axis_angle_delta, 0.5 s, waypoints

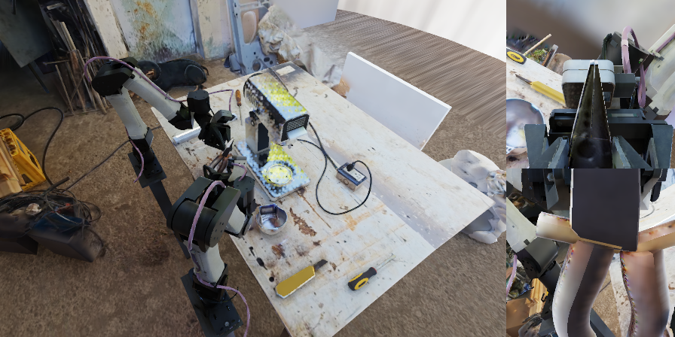R 186 -11 182, -2 100 -1, 86 1 -51, 89. L 230 5 242, 0 -100 -2, -86 -1 52, 23. Camera -10 -547 841, 34 55 -76, 85 -53 0

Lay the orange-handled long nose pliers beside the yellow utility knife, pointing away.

right position: 0.6 0.9 -0.3; rotation: -0.08 0.08 -0.99 1.5; gripper: 4.9
left position: 0.0 0.0 0.0; rotation: -0.03 -0.37 0.93 0.4; gripper: 0.0
